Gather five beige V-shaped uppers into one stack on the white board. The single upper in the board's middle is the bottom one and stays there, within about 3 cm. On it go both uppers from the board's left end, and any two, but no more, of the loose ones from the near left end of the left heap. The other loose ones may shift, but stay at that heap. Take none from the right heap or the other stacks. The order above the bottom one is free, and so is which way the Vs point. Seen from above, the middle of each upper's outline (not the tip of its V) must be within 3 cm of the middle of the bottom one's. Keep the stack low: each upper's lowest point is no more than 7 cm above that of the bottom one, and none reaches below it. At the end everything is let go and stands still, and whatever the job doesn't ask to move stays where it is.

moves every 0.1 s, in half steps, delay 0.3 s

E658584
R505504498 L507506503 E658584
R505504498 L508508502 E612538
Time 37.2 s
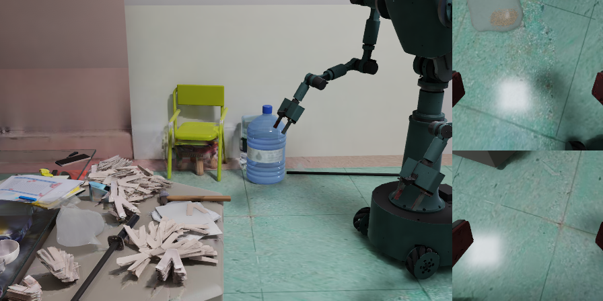C520 R560691837451585483467500594086e662619881 L655700652455587481465502594086e755616686 E503549

R503504500 L504504501 E541506
R503504497 E507501
R503502497
B505502496
B509504493
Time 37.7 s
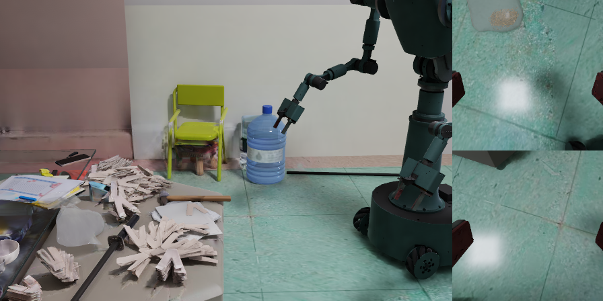C520 R560691837451585483467500594086e662619881 L655700652455587481465502594086e755616686 E531564

B514505491
B517507490
B518507490
B518507489
B517508489
B517508489
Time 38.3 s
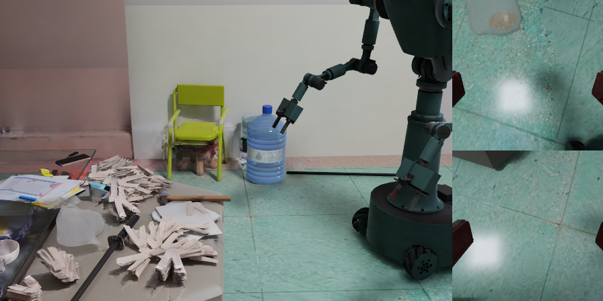C520 R559691837451585484468500595086e661619880 L650700651454587482466502594086e751616684 E531564

B517508489
B517508489
B518507489
B518507489
B518507489
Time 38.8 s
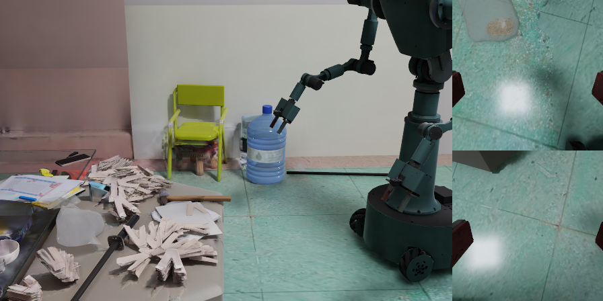C520 R555691838450585485471500596086e658619877 L642700649454587483469502595086e744616679 E531564

B517508490
B517508490
B517508489
B517508489
B518507489
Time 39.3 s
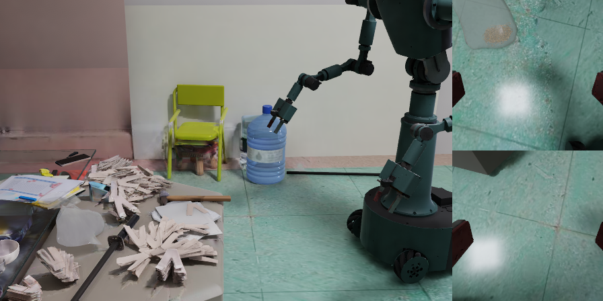C520 R552691838450585487473500596086e656619875 L633700648453587484471502596086e736616675 E531564

B518507489
B518507489
B518508490
B517508490
B517508489
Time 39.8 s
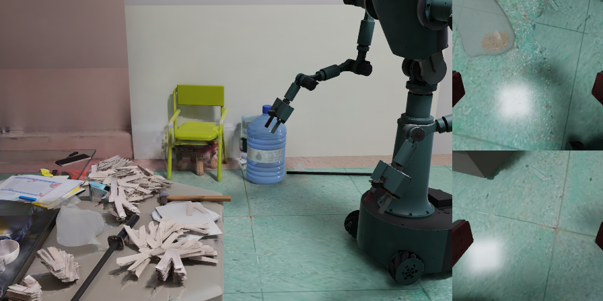C520 R548691839449585488476500597086e654619873 L625700646453587486474502597086e728616671 E531564

B517508489
B517508489
B517508489
B517508489
B518507490
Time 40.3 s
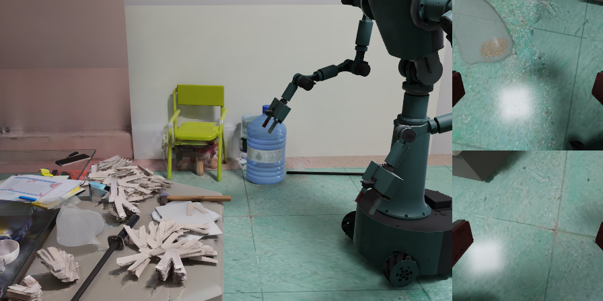C520 R545691840449585489479500598086e651619871 L616700645453587487476502597086e720616667 E531564

B518507490
B518507489
B517508489
B517508489
B517508489
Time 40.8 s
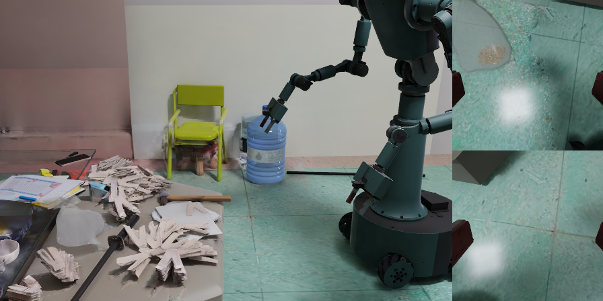C520 R542691841449585491481500598086e649619869 L608700644452587488479502598086e712616663 E531564

B517508489
B517508490
B517508490
B517508490
B518507489
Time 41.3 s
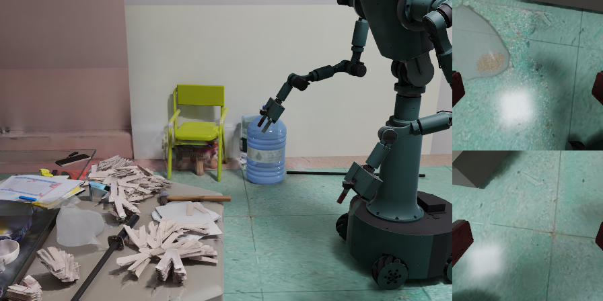C520 R539691842449585492484500599086e646619867 L599700643452587489482502598086e704616659 E531564

B518507489
B518507489
B517508489
B517508489
B517508489
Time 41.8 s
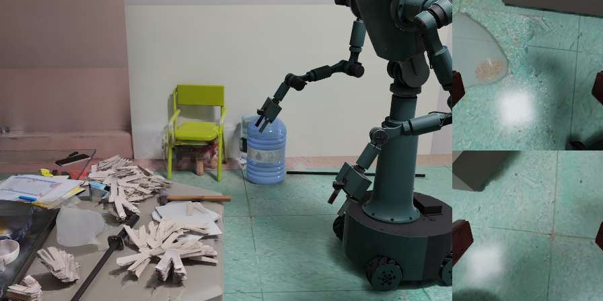C520 R535691843448585493487500599086e643619865 L591700643452587491484502599086e696616656 E531564

B517508490
B517508489
B517508489
B517508489
B518507489
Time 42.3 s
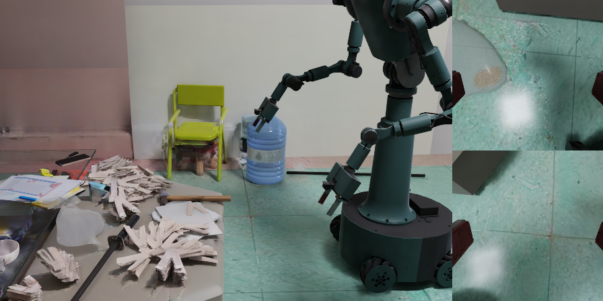C520 R532691844448585495489500599086e641619863 L582700642452587492487502599086e688616653 E531564

B518507490
B518508490
B517508489
B517508489
B517508489
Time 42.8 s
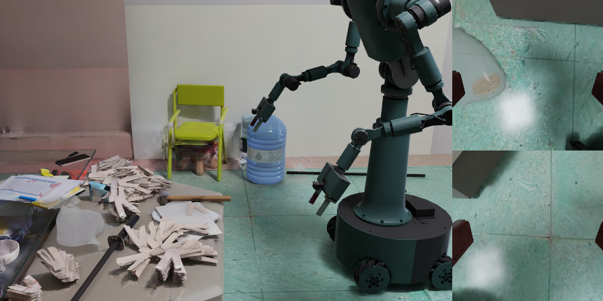C520 R529691845448585496492500600086e638619862 L573700642451587493490502599086e679616650 E531564

B517508489
B517508490
B517508489
B517508489
B517507489
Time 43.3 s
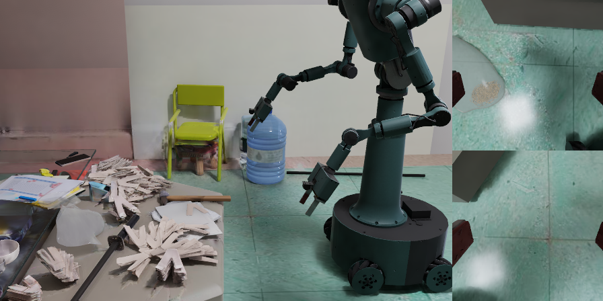C520 R526691846448585498495500600086e635619860 L565700642451587495492502600086e671616647 E531564

B517507489
B517507490
B517508490
B518508489
B518508489
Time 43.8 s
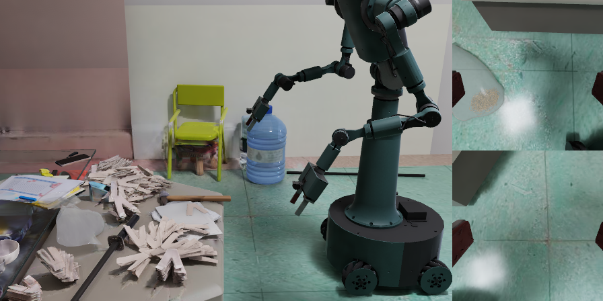C520 R523691848448585499497500600086e633619858 L556700643451587496495502600086e662616645 E531564

B518508489
B517508489
B517508489
B517508490
B517508490
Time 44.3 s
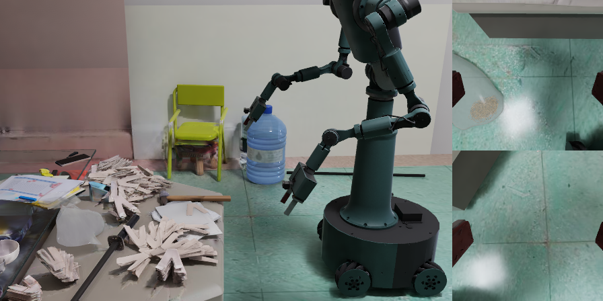C520 R519691849448585500500500600086e630619857 L547700644451587497498502600086e654616643 E531564

B517508489
B517508489
B517508489
B517508489
B517508490
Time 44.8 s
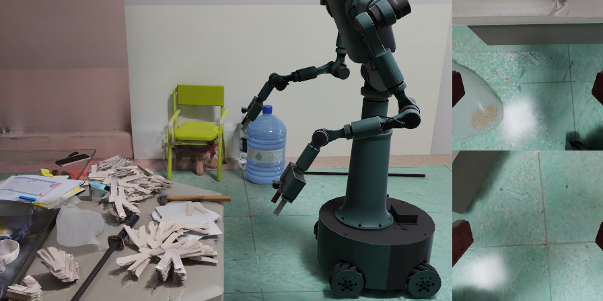C520 R516691851448585502503500600086e627619855 L539700644451587499500502600086e645616641 E531564

B517507490
B517507489
B517507489
B517507489
B517507489
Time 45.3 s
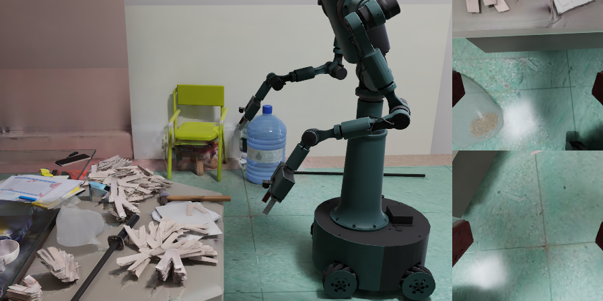C520 R513691852448585503505500600086e624619854 L530700645451587500503502600086e636616639 E531564

B517507490
B517507489
B518507489
B518507489
B518507489
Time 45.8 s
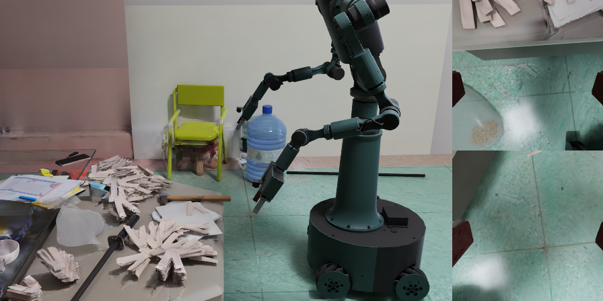C520 R510691854448585504508500600086e621619853 L522700647451587501506502600086e628616637 E531564

B518507489
B518506490
B518506490
B518506489
B518506489
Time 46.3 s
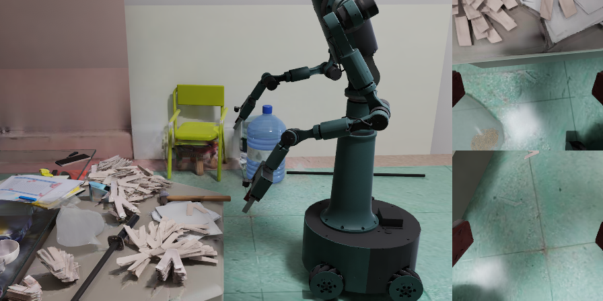C520 R508691855448585506511500599086e618619851 L514700648451587503508502600086e619616636 E531564

B518506489
B518506489
B517506490
B517506489
B517506490
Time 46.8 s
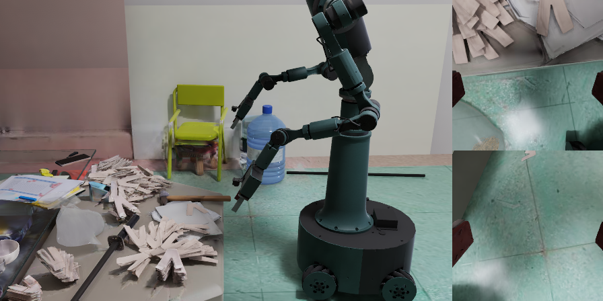C520 R505691857449585507513500599086e615619850 L505700650451587504511502599086e610616635 E531564

B518506489
B518506489
B518506489
B518506489
B518506489
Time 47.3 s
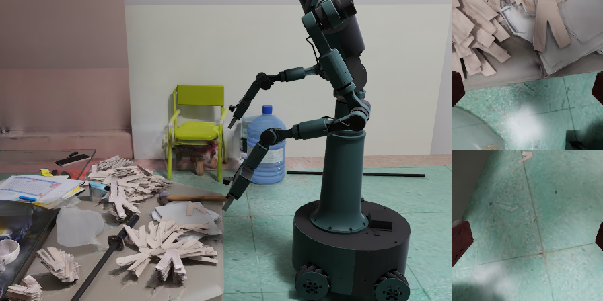C520 R502691859449585509516500599086e612619849 L497700652451587505514502599086e601616634 E531564

B518506489
B518506489
B518507489
B518507490
B518507490
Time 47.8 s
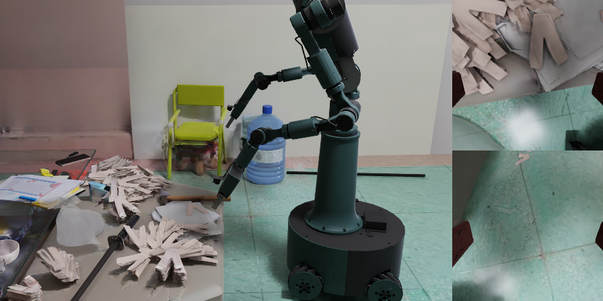C520 R499691861449585510519500598086e609619849 L488700654451587506516502599086e592616634 E531564

B518506490
B518506489
B518506489
B518506489
B518506489
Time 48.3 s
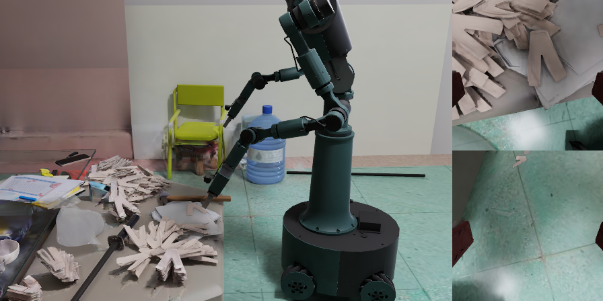C520 R496691863449585511521500598086e606619848 L480700657452587508519502598086e584616633 E531564

B518506489
B518506489
B518506489
B518506489
B518506490
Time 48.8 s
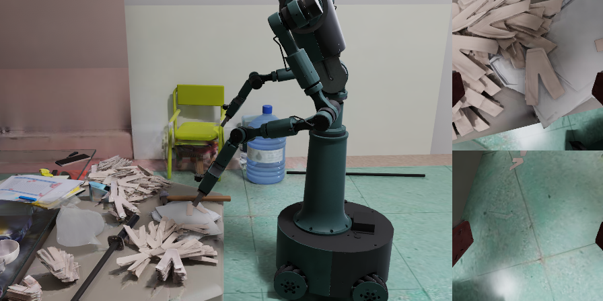C520 R494691866450585513524500597086e602619847 L472700660452587509522502598086e575616633 E531564

B518506490
B518507490
B518507489
B518507489
B518506489
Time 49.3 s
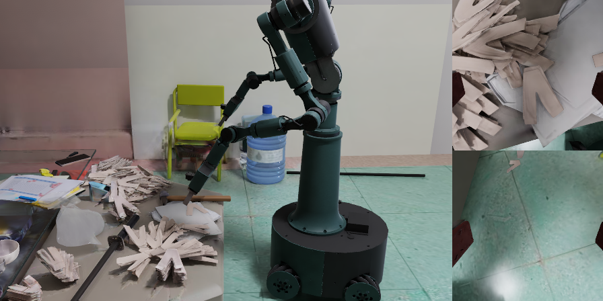C520 R491691868450585514526500596086e599619847 L464700662452587510524502597086e566616634 E531564

B517506489
B517506489
B517506489
B518506489
B518506489
